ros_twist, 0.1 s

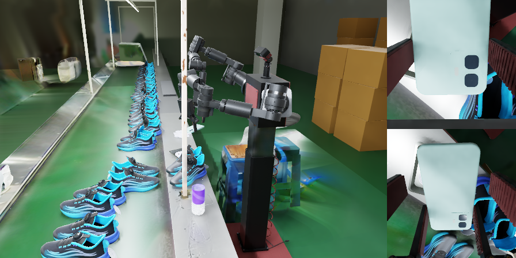R 336 -112 232, 12 12 -99, -71 70 0, 84. L 388 -58 193, -18 -16 -97, -70 71 1, 74. Camera 560 1711 847, -10 -93 -34, -99 11 0

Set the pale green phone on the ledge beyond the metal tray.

right_twist: {linear: {x: -0.012, y: -0.002, z: -0.043}, angular: {x: 0.00, y: 0.00, z: 0.00}}
right_gripper: {position: 0.086}
left_twist: {linear: {x: 0.000, y: 0.000, z: 0.000}, angular: {x: 0.00, y: 0.00, z: 0.00}}
left_gripper: {position: 0.033}
